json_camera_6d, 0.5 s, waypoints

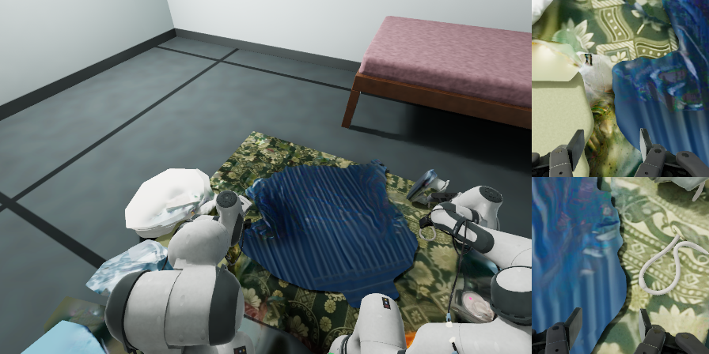R 744 227 1083, 2 48 87, 100 1 -3, 63. L -134 241 1076, -2 48 87, 99 -9 7, 63. Camera 1128, -1 -66 -75
{"right": {"position": [0.744, 0.227, 1.083], "rotation": [0.024, -0.874, 0.484, 1.000, 0.012, -0.028], "gripper": 0.063}, "left": {"position": [-0.134, 0.241, 1.076], "rotation": [-0.115, -0.870, 0.480, 0.993, -0.091, 0.072], "gripper": 0.063}}

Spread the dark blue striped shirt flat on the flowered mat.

{"right": {"position": [0.733, 0.220, 1.059], "rotation": [0.018, -0.874, 0.486, 1.000, 0.011, -0.017], "gripper": 0.063}, "left": {"position": [-0.133, 0.237, 1.050], "rotation": [-0.114, -0.869, 0.481, 0.993, -0.094, 0.065], "gripper": 0.063}}
